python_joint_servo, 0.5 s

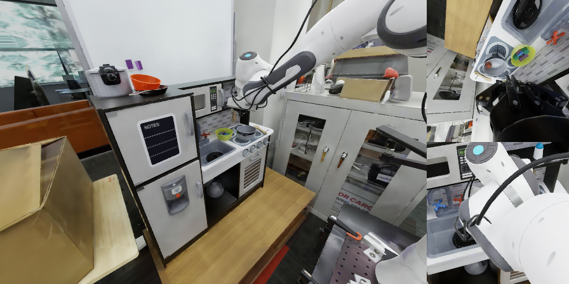R joints -28 28 17 -94 -40 142 74, 748 -216 189, 36 -36 -86, 86 49 15, 10. Camera 204 456 479, 67 -56 -48, -66 -75 -5
arm.servo_j([-0.489, 0.487, 0.303, -1.646, -0.699, 2.478, 1.290])
arm.gripper.move(0.010)

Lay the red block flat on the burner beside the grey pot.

arm.servo_j([-0.454, 0.704, 0.232, -1.323, -0.550, 2.206, 1.501])
